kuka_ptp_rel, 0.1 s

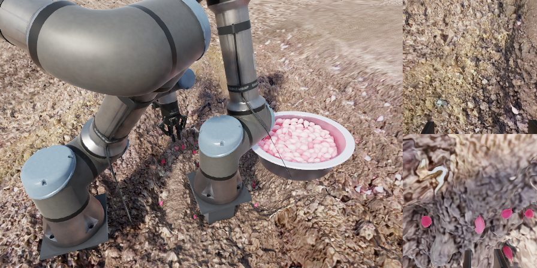R joints -62 -107 -135 -43 93 11, 354 -158 61, -25 -8 -97, 28 -96 0, 25. L joints -45 -53 -111 -86 70 41, 372 265 532, 47 -1 -88, 0 -100 1, 88. Camera -505 9 753, 75 -25 -61, -31 -95 0

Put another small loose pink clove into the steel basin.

R: PTP_REL {A1 0.16, A2 -0.07, A3 -0.10, A4 0.14, A5 -0.24, A6 0.24}
R: GRIP(24.4)
